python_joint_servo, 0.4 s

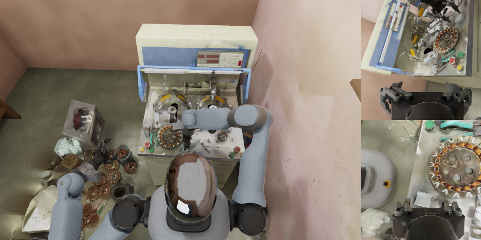R joints -123 -83 73 90 74 -30 -36, 450 24 45, -2 11 -99, 98 18 0, 61. L joints 124 -51 -96 -127 -2 -22 36, 357 390 215, 86 -36 -37, -45 -17 -88, 103. Camera -132 15 1193, 56 3 -83, 4 -100 -1
right.servo_j([-2.148, -1.456, 1.272, 1.567, 1.300, -0.529, -0.622])
right.gripper.move(0.061)
left.servo_j([2.168, -0.883, -1.675, -2.216, -0.036, -0.391, 0.636])
left.gripper.move(0.103)

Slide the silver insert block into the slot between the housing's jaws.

right.servo_j([-2.168, -1.464, 1.268, 1.561, 1.299, -0.527, -0.608])
left.servo_j([2.101, -0.874, -1.614, -2.237, 0.230, -0.498, 0.525])
